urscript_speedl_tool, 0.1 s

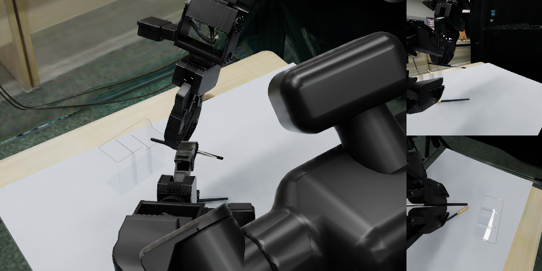R -48 849 908, -28 93 -26, 43 36 83, 6. L -19 833 820, 16 37 91, 2 93 -38, 48. Camera 1009, 0 68 74, 100 0 0

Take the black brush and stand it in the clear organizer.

speedl(in_tool([0.000, 0.000, 0.000, 0.00, 0.00, 0.00]), a=5) # right
rq_move(255) # right
speedl(in_tool([0.026, -0.002, 0.009, 0.04, 0.07, 0.20]), a=5) # left
rq_move(107) # left
